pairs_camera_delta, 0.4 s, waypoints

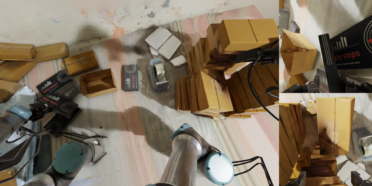R 394 -114 426, 3 -7 100, -100 -7 3, 87. L -519 85 688, 53 -27 80, -49 67 55, 43. Camera 761, -3 -37 -93

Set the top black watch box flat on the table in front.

L: position x=-1 y=+1 z=+3 rotation rx=+0.4 ry=-0.3 rz=+0.1 grip=-40
